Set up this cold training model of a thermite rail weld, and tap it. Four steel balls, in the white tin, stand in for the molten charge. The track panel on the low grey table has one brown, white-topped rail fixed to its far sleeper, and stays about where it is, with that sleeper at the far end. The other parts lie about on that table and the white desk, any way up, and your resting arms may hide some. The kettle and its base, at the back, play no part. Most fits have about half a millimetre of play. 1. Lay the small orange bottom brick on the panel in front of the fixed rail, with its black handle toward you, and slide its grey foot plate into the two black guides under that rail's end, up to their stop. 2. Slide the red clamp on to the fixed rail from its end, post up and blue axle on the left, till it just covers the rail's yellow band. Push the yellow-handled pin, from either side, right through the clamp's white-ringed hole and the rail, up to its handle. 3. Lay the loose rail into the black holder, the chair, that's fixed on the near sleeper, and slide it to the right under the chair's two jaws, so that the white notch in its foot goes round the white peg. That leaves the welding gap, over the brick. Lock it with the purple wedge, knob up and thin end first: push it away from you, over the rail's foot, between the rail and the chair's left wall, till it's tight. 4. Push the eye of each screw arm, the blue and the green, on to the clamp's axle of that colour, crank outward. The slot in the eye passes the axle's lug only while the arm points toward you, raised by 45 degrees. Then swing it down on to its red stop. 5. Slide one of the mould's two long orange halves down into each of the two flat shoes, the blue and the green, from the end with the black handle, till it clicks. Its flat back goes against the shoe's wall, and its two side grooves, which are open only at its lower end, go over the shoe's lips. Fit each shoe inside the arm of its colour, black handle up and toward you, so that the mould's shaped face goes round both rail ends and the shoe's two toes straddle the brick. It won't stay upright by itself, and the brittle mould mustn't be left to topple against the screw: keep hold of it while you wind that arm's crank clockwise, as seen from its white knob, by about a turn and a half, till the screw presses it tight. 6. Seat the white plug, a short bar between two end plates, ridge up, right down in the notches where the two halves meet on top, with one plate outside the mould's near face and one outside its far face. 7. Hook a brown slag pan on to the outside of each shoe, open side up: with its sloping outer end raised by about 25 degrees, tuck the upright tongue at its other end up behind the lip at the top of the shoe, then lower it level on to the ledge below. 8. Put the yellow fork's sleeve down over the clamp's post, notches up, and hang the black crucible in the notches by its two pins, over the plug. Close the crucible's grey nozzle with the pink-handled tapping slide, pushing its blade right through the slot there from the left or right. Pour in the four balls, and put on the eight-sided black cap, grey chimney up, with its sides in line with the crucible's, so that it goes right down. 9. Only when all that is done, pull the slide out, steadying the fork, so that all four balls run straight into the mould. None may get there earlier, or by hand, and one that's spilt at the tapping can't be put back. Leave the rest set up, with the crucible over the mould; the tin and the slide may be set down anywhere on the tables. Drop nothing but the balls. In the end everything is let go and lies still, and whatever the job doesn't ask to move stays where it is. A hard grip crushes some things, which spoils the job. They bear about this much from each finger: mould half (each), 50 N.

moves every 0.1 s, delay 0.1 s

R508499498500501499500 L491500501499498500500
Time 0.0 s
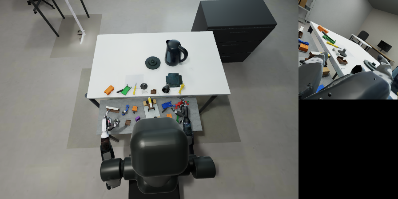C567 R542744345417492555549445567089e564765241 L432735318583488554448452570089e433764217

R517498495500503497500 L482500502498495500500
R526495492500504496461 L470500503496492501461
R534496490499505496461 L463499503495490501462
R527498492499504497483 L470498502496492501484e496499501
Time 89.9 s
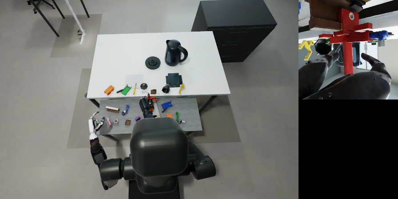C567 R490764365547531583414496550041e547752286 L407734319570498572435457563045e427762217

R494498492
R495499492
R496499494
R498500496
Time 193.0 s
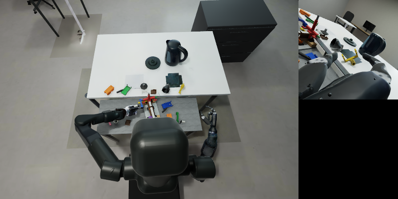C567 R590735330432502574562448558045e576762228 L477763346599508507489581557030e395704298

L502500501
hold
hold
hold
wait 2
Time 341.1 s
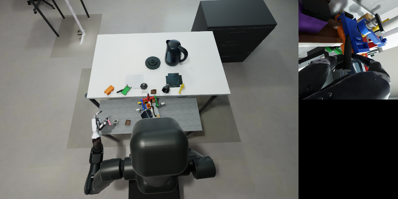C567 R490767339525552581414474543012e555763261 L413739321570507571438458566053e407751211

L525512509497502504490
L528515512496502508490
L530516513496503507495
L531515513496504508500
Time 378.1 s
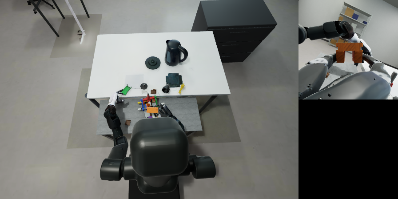C567 R504741331401487497502460592038e555765248 L437760369560574530462494592040e443759276

L481497526495493503500
L486500523494495503500
L486501519495496503500
L485500516496496504500e508485520
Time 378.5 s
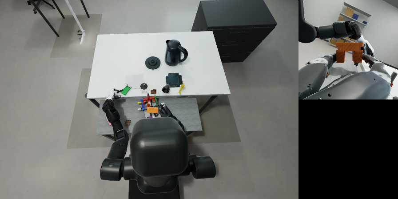C567 R504741331401487497502460592038e555765248 L429761377554580527455500589040e444753286

L490500511498497503500e515488517
L499499510499499500500
L503503509497500500500
L499504508497499501500
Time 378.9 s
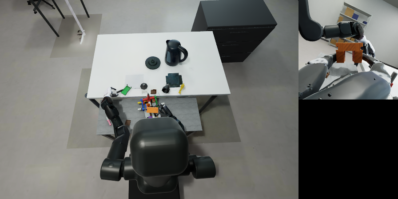C567 R504741331401487497502460592038e555765248 L423762381549583526451502587040e446749292

L497503508e511490512
L496503507498499501500e513489512
L499501508498499499500
L504502508498500500500
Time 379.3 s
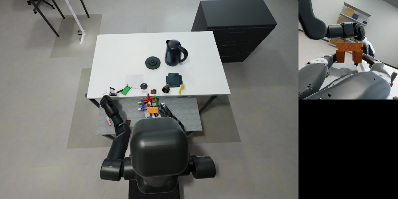C567 R504741331401487497502460592038e555765248 L420764383548585524448505585040e447746295

L502501506
L501501503
L502500501e507496503
Le508497503
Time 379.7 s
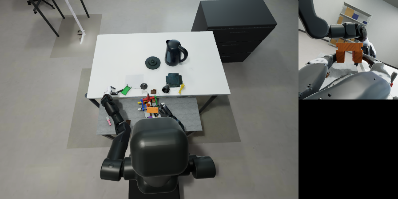C567 R504741331401487497502460592038e555765248 L420764384547585523448506585040e448744297

L504499502
L504499502
hold
hold
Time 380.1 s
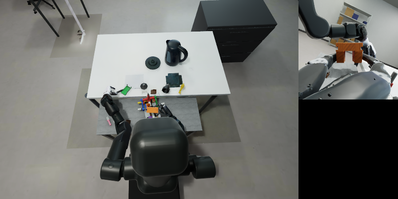C567 R504741331401487497502460592038e555765248 L420764384547585523448506585040e449744298

hold
hold
hold
hold
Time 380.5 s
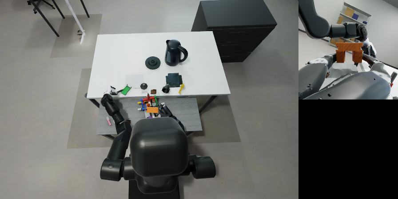C567 R504741331401487497502460592038e555765248 L421764385547585523448506585040e449743298

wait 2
L504507500
L509514501
L511518500
L510519500
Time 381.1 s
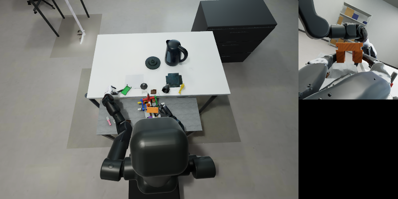C567 R504741331401487497502460592038e555765248 L422766386547585524448504585040e451744297

L507515500e509499500
L505512500499500499500e508498501
L504506500
L502499501
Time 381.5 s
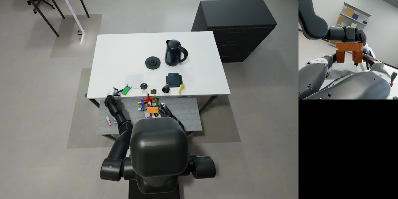C567 R504741331401487497502460592038e555765248 L425771386547585523448506585040e453744297

L501499500500500500463
L501499500500500500463
L500500499500500500490
L500500499500500500495
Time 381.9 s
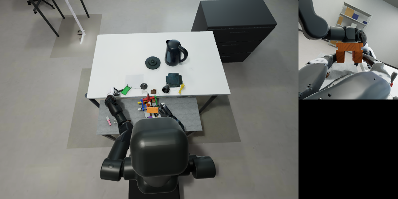C567 R504741331401487497502460592038e555765248 L425771386547585523448506585011e454744297

L500501499500500500495
L499500500500500500495e504497503
Le505497503
hold
L501494501
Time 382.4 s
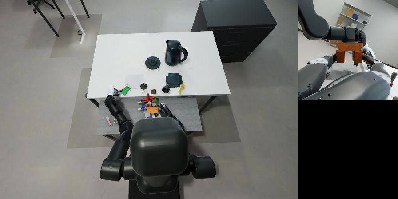C567 R504741331401487497502460592038e555765248 L425772386547585523448506585011e455743298

L501489502
L500483502
L500480502
L498477501
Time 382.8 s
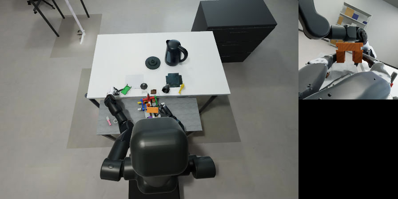C567 R504741331401487497502460592038e555765248 L425768386548585523448506585011e455742299

L496474501
L496482502
L497491502
L498498500
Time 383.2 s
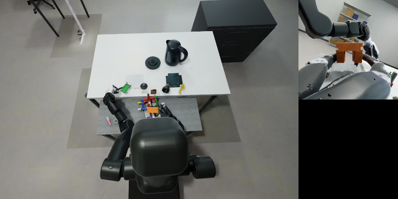C567 R504741331401487497502460592038e555765248 L426761386548585523449506586011e455740300

L497499500
L497499500
L497500500
hold
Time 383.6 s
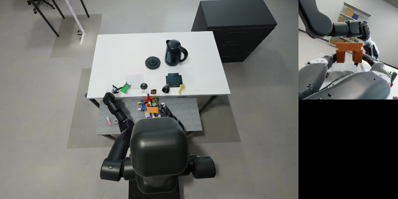C567 R504741331401487497502460592038e555765248 L425761386548585523449506586011e455741300

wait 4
L499497499506501505495
L499494498511502510495
L503495495514503512495
L512498494513505510495
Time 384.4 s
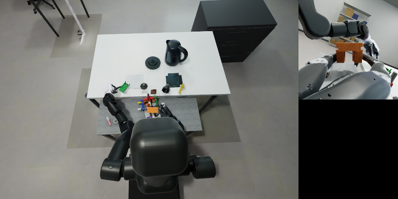C567 R504741331401487497502460592038e555765248 L423758386540586531449492586011e457743298

L516499494513506510495
L517498495514506510495
L517499496514506511495e499520474
L517501497513506511495e494520475
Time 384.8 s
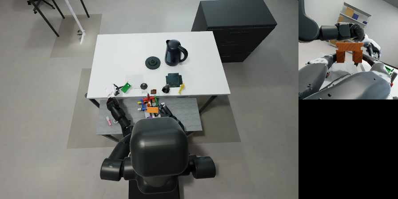C567 R504741331401487497502460592038e555765248 L429755386529584546458468585011e460749290

L513503497512506512495
L509502497512505512495
L506501497512505512495
L506501496512505512495e480514480
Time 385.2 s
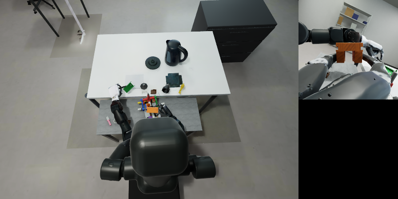C567 R504741331401487497502460592038e555765248 L434752386520578560471447579011e459755282

L504501494512504513495e476514479
L503502492511504514495
L504502490511504513495
L507500489512505513495
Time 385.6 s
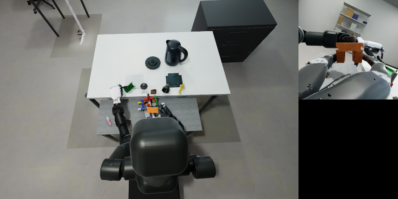C567 R504741331401487497502460592038e555765248 L436750384510569572486429569011e453759276

L509500489512505513495e478508483
L510501489511505513495e475507484
L511504491512505513495
L511505492513505512495
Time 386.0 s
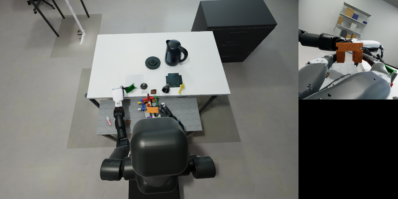C567 R504741331401487497502460592038e555765248 L440748381504558582501418558011e447761271

L511507494512504511495
L510507496512504510495
L510507496513504510495e485497504
L509507496513504511495e485496506
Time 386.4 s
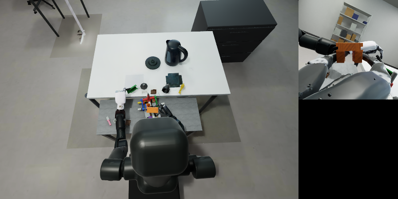C567 R504741331401487497502460592038e555765248 L445748379501541591518410540011e444762269

L508508496511504511495
L506509496507503507495
L503508497504502504495
L501507499502501502495
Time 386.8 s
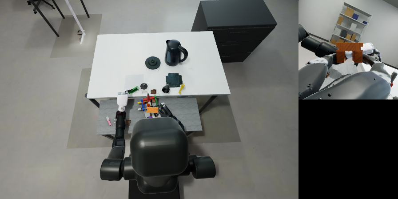C567 R504741331401487497502460592038e555765248 L448751377501527596532409526011e440760271

L500507500
L500508500
L500508500
L500506500
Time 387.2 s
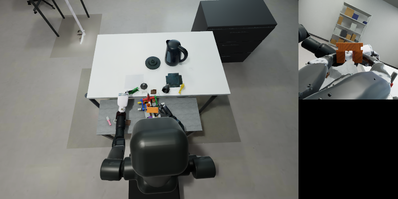C567 R504741331401487497502460592038e555765248 L448754377501526597533409524011e439760272

L500503500
hold
hold
hold
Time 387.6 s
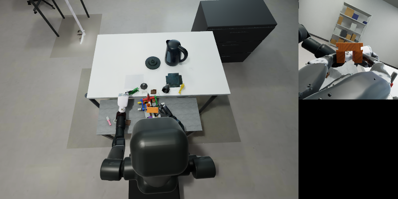C567 R504741331401487497502460592038e555765248 L448756377501526597533409524011e439760273

L502501500
L503503500
L504504500
L503504500
L503504500
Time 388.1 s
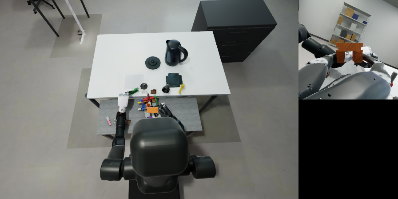C567 R504741331401487497502460592038e555765248 L448756377501526597534409524011e439760273

L504505500
L504503500
L503501500
L502501500
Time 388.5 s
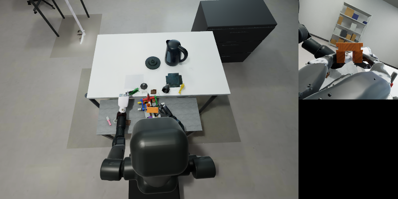C567 R504741331401487497502460592038e555765248 L448757377501525597534409524011e440759274

L502501500
L502501499
L502501499
L502501500
L501502500
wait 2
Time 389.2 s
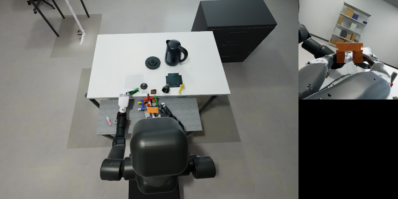C567 R504741331401487497502460592038e555765248 L449757377501525597534409524011e440759274

L500500500500500500539
L500500500500500500539
L500500500500500500524
L500500500500500500506
hold
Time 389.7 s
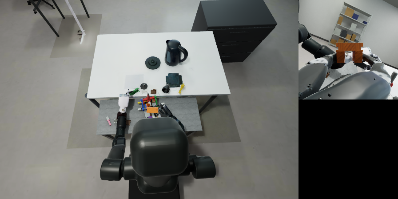C567 R504741331401487497502460592038e555765248 L449758377501526597534409524037e440759274

hold
L500499497
L500498494
L500497490
L499499488
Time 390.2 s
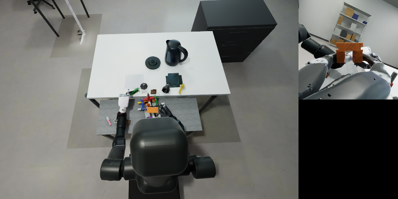C567 R504741331401487497502460592038e555765248 L449756376501525597534409523038e440760273

L499500490
L500500491
L500500492
L500499491
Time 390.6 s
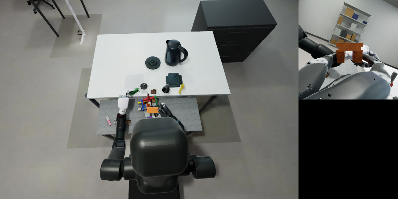C567 R504741331401487497502460592038e555765248 L449756373500525597534409523038e440762269

L500500491e493503490
L501500491e492503490
L501500493
L496500496
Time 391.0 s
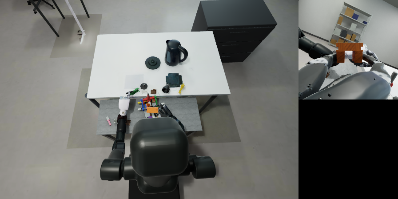C567 R504741331401487497502460592038e555765248 L451755370502525597534409523038e439763266

L496500498
L497501499
L497501500
L497500500
L497500500
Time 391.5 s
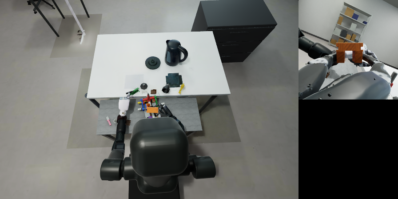C567 R504741331401487497502460592038e555765248 L451755369502525597534409523038e439763265

hold
hold
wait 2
L500500500495497496500
L500501501489494492500
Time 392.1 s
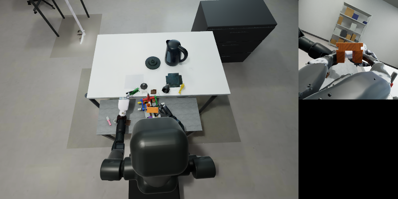C567 R504741331401487497502460592038e555765248 L450755369502525597534409523038e438763265

L503499498487493490500
L505498496487493489500
L502496495488492489496
L501495494488492489500
